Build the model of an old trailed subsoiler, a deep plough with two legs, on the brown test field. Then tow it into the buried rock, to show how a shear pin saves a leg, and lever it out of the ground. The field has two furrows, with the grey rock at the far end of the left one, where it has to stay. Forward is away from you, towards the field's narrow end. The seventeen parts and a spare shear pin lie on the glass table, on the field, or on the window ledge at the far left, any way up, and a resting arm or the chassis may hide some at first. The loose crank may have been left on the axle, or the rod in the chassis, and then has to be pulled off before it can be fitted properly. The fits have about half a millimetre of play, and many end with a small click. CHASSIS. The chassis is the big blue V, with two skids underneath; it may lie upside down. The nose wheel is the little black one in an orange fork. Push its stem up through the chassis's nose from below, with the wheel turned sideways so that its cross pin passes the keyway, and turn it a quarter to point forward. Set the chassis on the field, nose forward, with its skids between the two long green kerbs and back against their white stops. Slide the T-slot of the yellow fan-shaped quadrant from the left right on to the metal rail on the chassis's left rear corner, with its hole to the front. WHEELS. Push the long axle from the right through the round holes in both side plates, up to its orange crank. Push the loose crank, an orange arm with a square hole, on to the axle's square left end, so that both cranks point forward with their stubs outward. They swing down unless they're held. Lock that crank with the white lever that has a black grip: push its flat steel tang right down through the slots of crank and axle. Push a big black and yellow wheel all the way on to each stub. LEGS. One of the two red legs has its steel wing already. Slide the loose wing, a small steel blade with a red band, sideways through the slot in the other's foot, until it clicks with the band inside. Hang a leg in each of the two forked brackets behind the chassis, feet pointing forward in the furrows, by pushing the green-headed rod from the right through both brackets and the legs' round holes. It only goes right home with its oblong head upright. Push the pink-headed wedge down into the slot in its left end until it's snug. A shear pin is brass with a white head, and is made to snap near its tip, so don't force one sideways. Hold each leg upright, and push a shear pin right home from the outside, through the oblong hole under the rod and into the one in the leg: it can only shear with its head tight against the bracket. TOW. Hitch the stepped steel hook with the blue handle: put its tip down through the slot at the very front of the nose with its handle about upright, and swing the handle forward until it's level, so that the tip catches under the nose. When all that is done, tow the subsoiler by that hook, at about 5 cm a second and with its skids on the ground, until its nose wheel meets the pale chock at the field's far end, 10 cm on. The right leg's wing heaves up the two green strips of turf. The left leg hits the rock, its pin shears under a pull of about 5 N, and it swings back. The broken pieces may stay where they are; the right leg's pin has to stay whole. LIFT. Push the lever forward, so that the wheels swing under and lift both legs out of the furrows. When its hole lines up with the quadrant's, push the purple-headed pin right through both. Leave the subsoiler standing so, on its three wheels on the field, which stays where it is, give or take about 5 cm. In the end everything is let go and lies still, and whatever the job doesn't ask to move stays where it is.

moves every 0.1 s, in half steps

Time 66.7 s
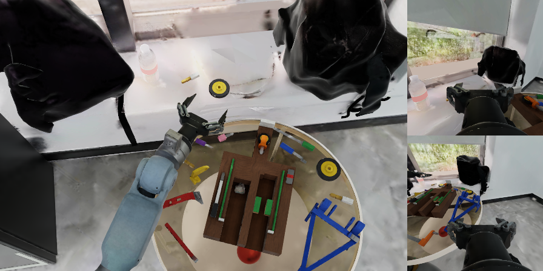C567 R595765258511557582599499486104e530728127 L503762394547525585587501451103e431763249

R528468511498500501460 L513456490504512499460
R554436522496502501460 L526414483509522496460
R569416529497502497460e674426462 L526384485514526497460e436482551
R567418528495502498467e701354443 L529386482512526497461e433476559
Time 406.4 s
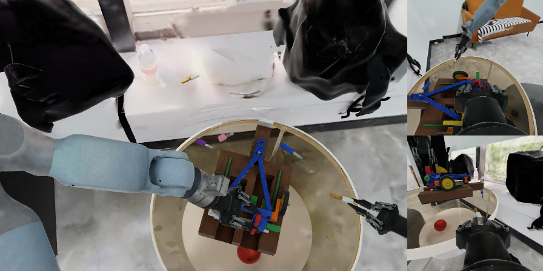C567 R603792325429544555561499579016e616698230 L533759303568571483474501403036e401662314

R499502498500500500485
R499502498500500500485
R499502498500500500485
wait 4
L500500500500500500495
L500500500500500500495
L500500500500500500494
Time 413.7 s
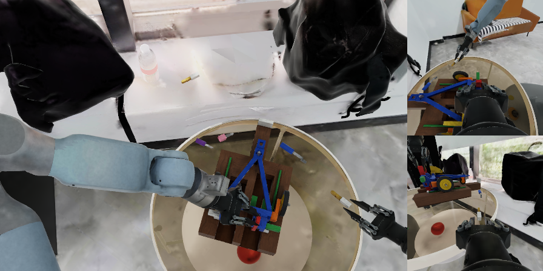C567 R601792323435544562569499573032e620691223 L533759304568571483474501403019e401662314

hold
hold
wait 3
R500500500500500500468
R500500500500500500468
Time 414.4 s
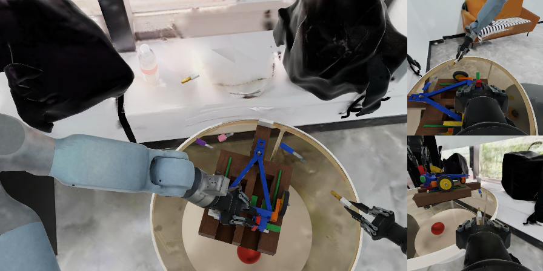C567 R601792323435544562569499573017e620691223 L533759304568571483474501403019e401662314

R500500500500500500479
R500500500500500500488
R500500500500500500488
R500500500500500500488
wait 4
R489464494501498502490
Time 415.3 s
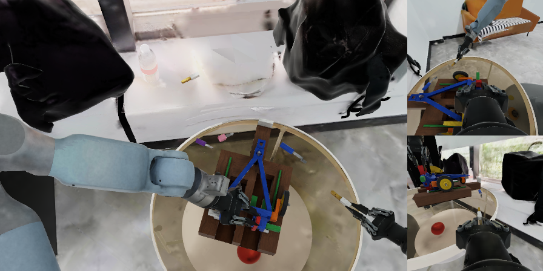C567 R600791323435545562569499573014e620690223 L533759304568571483474501403019e401662314

R478426487501494502490
R460434479501486502490
R439462470501480504490
R436484463500480504490
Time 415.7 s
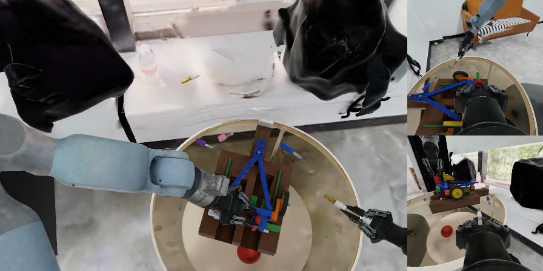C567 R592782317429544555561500579014e622683218 L533759304568571483474501403019e401662314

R442484462501482502490
R441482463501480502490e505496479
R442482467501482504490e505500479
R441482469501484504490
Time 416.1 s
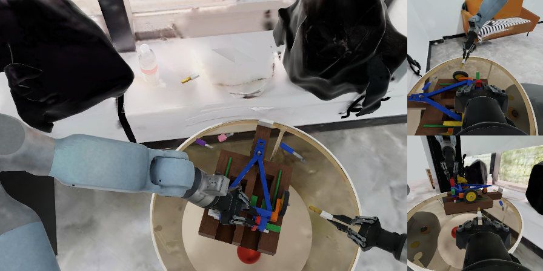C567 R581779310422543545550500587014e623681215 L533759304568571483474501403019e401662314

R436484463500480504490
R441480465501480504490
R443482464501480502490
R441482465501482502490
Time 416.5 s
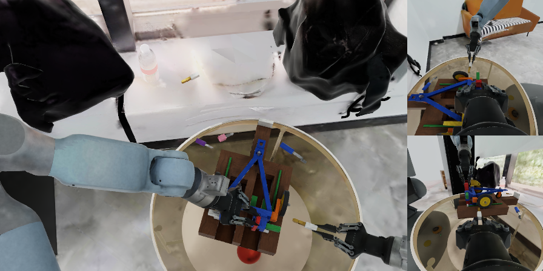C567 R568776302415541533537500593014e623680214 L533759304568571483474501403019e401662314

R447484469501484504490e503506486
R466490479499490503490e503512486
R469494493499494503490
R466494496
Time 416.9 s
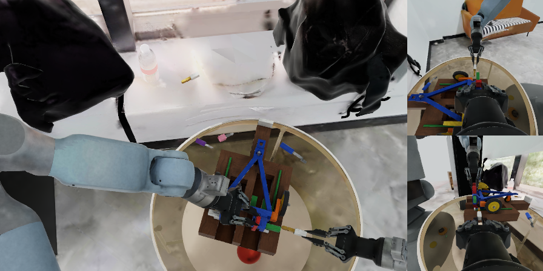C567 R561774299413540528530501595014e623681212 L533759304568571483474501403019e401662314

R466496496501496502490
R473496498500496500490
R478496500500496500490
R481494501
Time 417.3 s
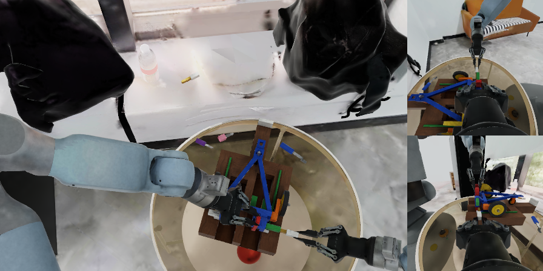C567 R556774298412540526528501596014e623680213 L533759304568571483474501403019e401662314

R485496500
R487498499
R487498499500498500490
R487498499
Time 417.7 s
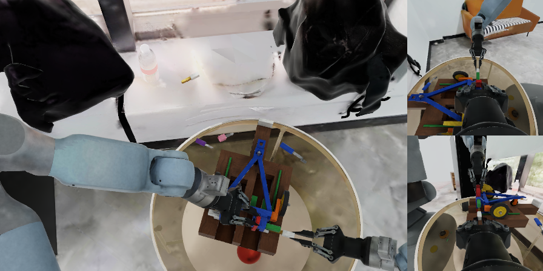C567 R554773298412540525527501596014e623680213 L533759304568571483474501403019e401662314

R490498502e501510497
R494498502e500510496
hold
hold
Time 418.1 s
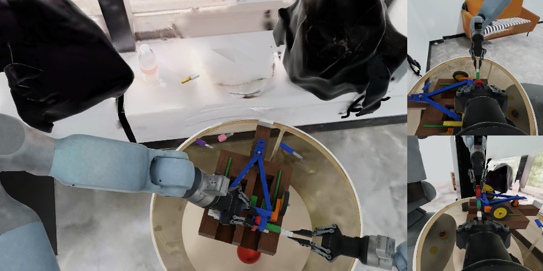C567 R552773298412540525527501596013e623681213 L533759304568571483474501403019e401662314

hold
R499500498501496504490
R499500498503494507490
hold
R503504501
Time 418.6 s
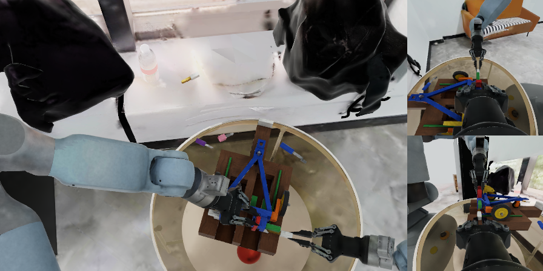C567 R552773297410537523525500597013e623683214 L533759304568571483474501403019e401662314

R495500504
R489500504
R489498504
R490498502
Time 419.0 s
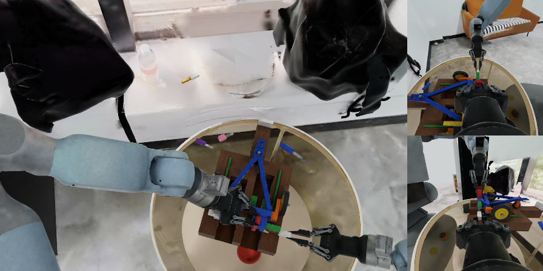C567 R551773298410536523525500597013e623683215 L533759304568571483474501403019e401662314

R491498504
R489498504
R489500504
R489498504
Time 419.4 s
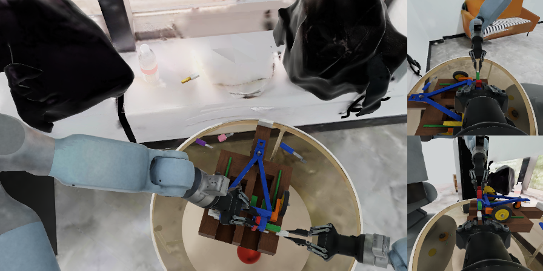C567 R550774298410537523525500597013e623683215 L533759304568571483474501403019e401662314

R489498504
R488498503
R486498503
R484498504
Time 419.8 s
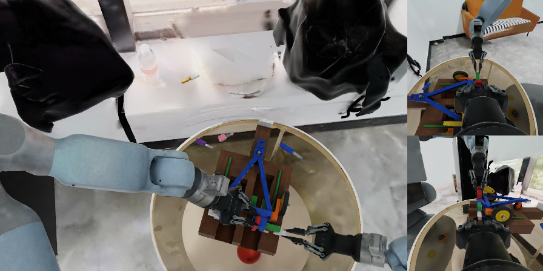C567 R548774299410536523525500597013e623683216 L533759304568571483474501403019e401662314

R484498504
R487498501
R488498503
R488498503
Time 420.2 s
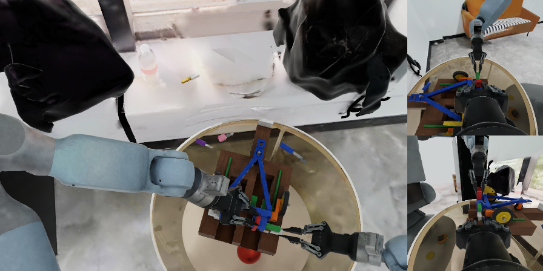C567 R546774300410537523525500597013e622683217 L533759304568571483474501403019e401662314

R488498503
R487498501
R487498501
R487498501
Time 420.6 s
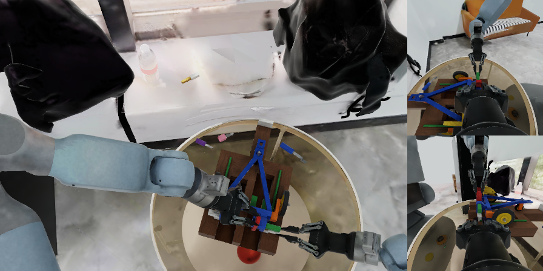C567 R544774300410536524525500597013e622683217 L533759304568571483474501403019e401662314

R487498501
R487498501
R489498500
R489498500
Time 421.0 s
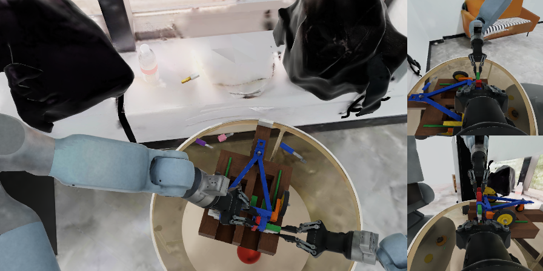C567 R543774300410537524525500597013e622683218 L533759304568571483474501403019e401662314

R490498502
R490498502
R494498500
R496498500
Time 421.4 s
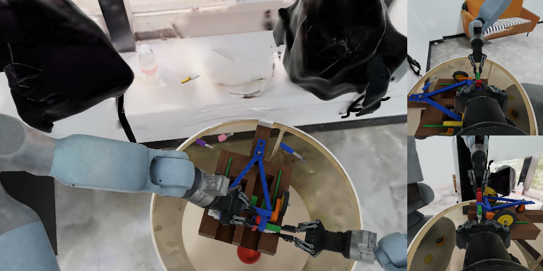C567 R542774301410537523525500597013e622683218 L533759304568571483474501403019e401662314

R496498500
R496498500
R496498500
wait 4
R496500500
R496500500
R496500500
R496500500
R496500500
R496500500
R496500500
R496500500
R496500500
R496500500
R496500500
R497500499500500500514 L500500500500500500514
R501502497500500500514 L500500500500500500514
R504502499500500500511 L500498500500500500511
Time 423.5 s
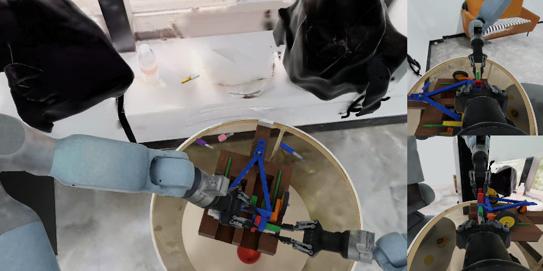C567 R541773300409536522524500597024e622683218 L533760303568571483474501403031e401663314

R509504501
R508504503
R508504503
R508504503
R508504503
R507504502
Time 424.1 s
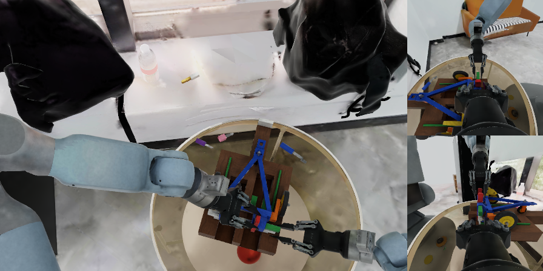C567 R541773300410536522524500597025e622683218 L533760304568571483474501403032e401662314

R506502500
R504502500
R504502500
R504502500
R504502500
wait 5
R523486493 L484476508
R547472488 L470452516500498500500
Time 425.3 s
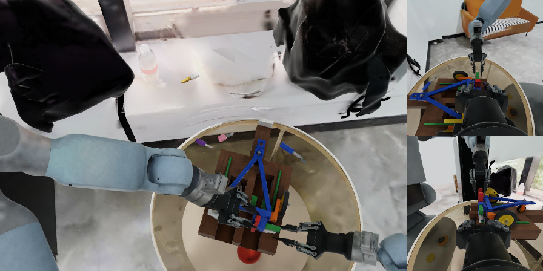C567 R545772299410536522524501597025e623682216 L531757304568571482474501403032e399661312

R559464492501502497500 L465440525502494499500
R559468492500504489500 L471444531499490498500
R560474489500506483500 L480446542499488498500
R557474486500504483500 L483448550501486497500
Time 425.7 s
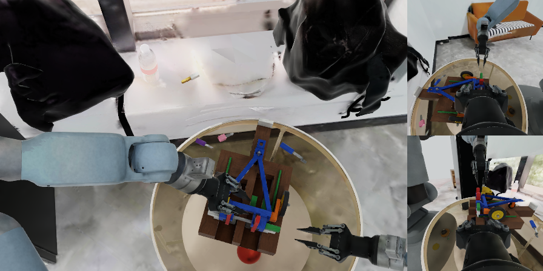C567 R558767296414544525527499596025e624677206 L525745311569571487481500402032e390659306

R529482493499502492500 L490466534503490497500e476504482
R534482493498504490500 L486484542501488497500e477510485
R550482485498504484500 L481488557499482498500
R562474489500506483500 L478486569501478497500
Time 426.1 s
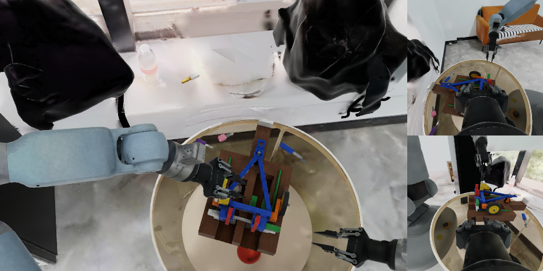C567 R568763294420553527530498595025e625673198 L522741321572570495491501400032e385660302

R555476487500506483500 L478502569501480497500
R557476486499506481500 L478518569501480497500
R558474488500506483500 L476530570499478498500
R533482496501502491500 L484520541498486501500
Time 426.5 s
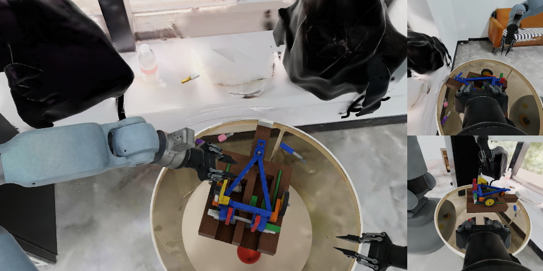C567 R580760291428562529534495594025e624671188 L518743333573568505505502400032e382662301

R534484493500502489500 L484520541500486500500
R549482489498504484500 L481524557501482497500
R561472491500508483500 L473534568499480498500
R533480496500504489500 L482524541500488500500
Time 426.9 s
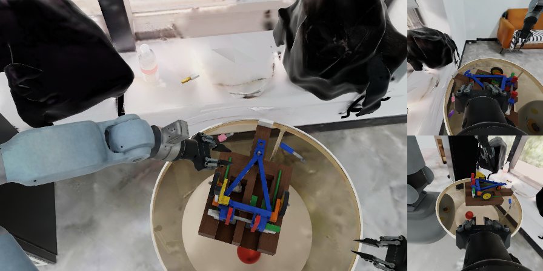C567 R589756288436570531536493593025e623670182 L515748344573567513516502401032e382664301

R507490502 L482522541500486500500
R496498501 L481528555499482498500
L474536566499480498500
L481524540500488500500
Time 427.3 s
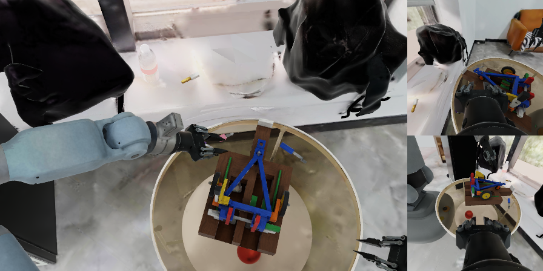C567 R590756288436570531536492593025e623670181 L511752354572566521527502404032e382666301

L485532534500490500500e501520504
L485544544499486498500e506526509
L477558552499482498500
L483562543500486500500
